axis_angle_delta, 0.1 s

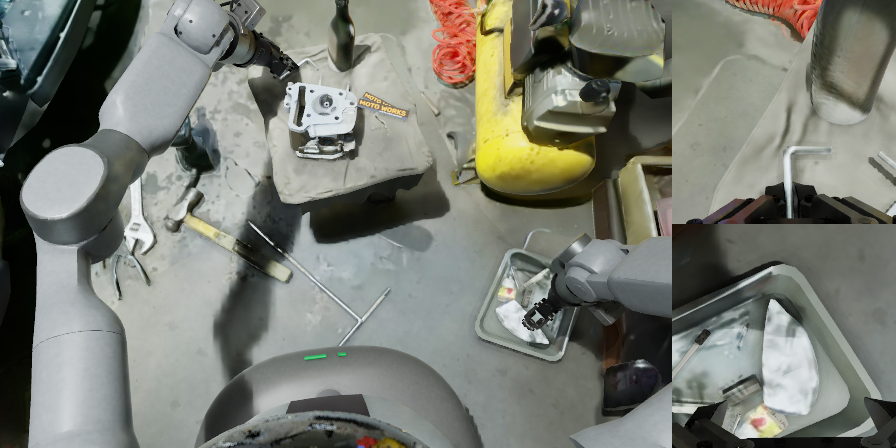R 264 -450 164, -7 -6 -100, -60 80 0, 97. L 766 41 351, 34 -45 -83, -79 -61 1, 6. Camera 122 -8 1252, 31 -2 -95, -5 -100 0

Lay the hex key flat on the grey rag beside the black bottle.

right position: 0.0 0.0 0.0; rotation: 0.46 0.88 -0.11 0.1
left position: 0.0 0.2 -0.2; rotation: 0.83 -0.19 0.52 0.3; gripper: 0.0
